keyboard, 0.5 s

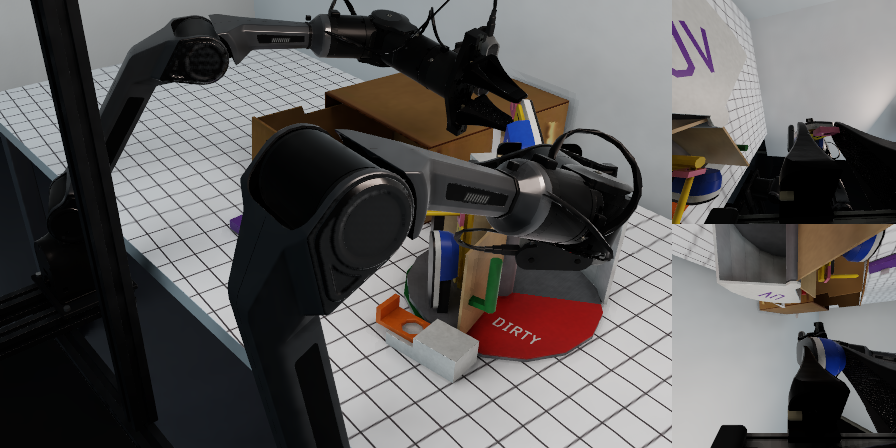R 209 354 697, 3 27 96, -100 -1 3, 34. L 213 338 804, 67 18 -72, 5 -98 -21, 34. Camera 626, 0 53 85, 100 0 0

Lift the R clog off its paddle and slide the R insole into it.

R> a1 w1 x34 L> a15 r7 w6 i1 q3 j1
